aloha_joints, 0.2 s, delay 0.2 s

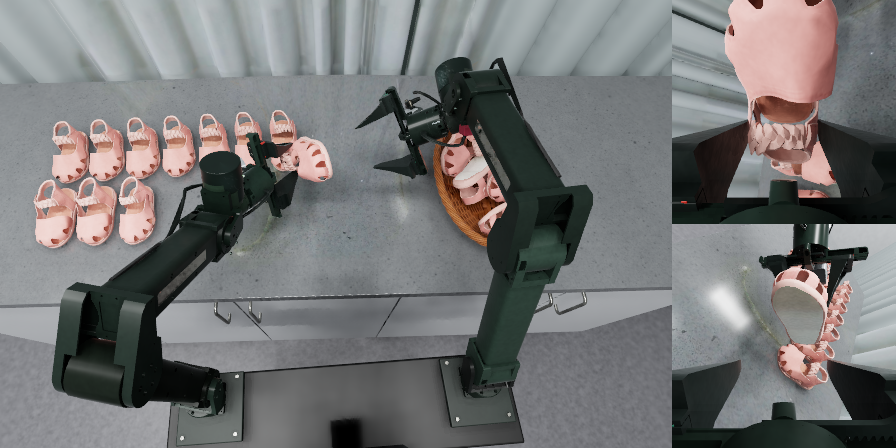R joints 2 117 105 -66 -57 49, 416 -78 204, 6 84 -54, 60 40 69, 83. L joints -14 91 47 21 24 -105, 420 74 169, 72 -60 -34, -51 -13 -85, 57. Camera -23 17 823, 41 -3 -91, -7 -100 0
[-0.247, 1.585, 0.815, 0.369, 0.414, -1.825, 0.68, 0.042, 2.035, 1.834, -1.155, -0.995, 0.855, 0.99]

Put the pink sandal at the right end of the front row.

[-0.074, 1.575, 0.956, -0.038, 0.560, -1.336, 0.60, 0.018, 1.880, 1.723, -1.195, -0.665, 0.868, 0.92]
